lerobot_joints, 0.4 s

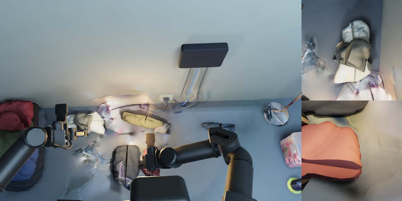R joints -67 -20 114 -105 -144 -6 -66, 266 17 11, 4 3 -100, 5 -100 -2, 78. L joints -66 88 -74 -115 134 49 53, 369 382 200, 26 2 -97, 9 -100 0, 107. Camera 42 19 1328, 41 0 -91, 0 -100 0
{"right_j1.pos": -67.3, "right_j2.pos": -20.4, "right_j3.pos": 114.1, "right_j4.pos": -105.3, "right_j5.pos": -143.7, "right_j6.pos": -6.1, "right_j7.pos": -66.2, "right_grip.pos": 74, "left_j1.pos": -65.5, "left_j2.pos": 87.8, "left_j3.pos": -73.6, "left_j4.pos": -114.6, "left_j5.pos": 134.3, "left_j6.pos": 48.7, "left_j7.pos": 52.9, "left_grip.pos": 100}

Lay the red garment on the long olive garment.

{"right_j1.pos": -67.7, "right_j2.pos": -21.2, "right_j3.pos": 114.3, "right_j4.pos": -106.5, "right_j5.pos": -143.8, "right_j6.pos": -6.7, "right_j7.pos": -67.7, "right_grip.pos": 13, "left_j1.pos": -65.5, "left_j2.pos": 87.8, "left_j3.pos": -73.6, "left_j4.pos": -114.6, "left_j5.pos": 134.3, "left_j6.pos": 48.7, "left_j7.pos": 52.9, "left_grip.pos": 100}
